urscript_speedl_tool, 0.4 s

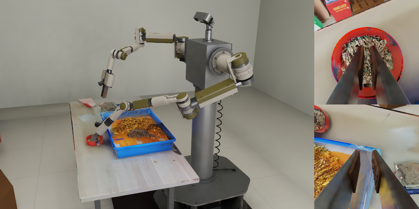R -368 667 2006, -25 96 -12, -47 -1 88, 18. L -390 850 1732, -65 75 15, 23 0 97, 8. Camera 890, 0 34 94, 100 0 0

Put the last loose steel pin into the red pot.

speedl(in_tool([0.000, 0.000, 0.000, 0.00, 0.00, 0.00]), a=5) # right
rq_move(199) # right
speedl(in_tool([0.000, 0.003, -0.001, 0.00, 0.00, 0.00]), a=5) # left
rq_move(220) # left
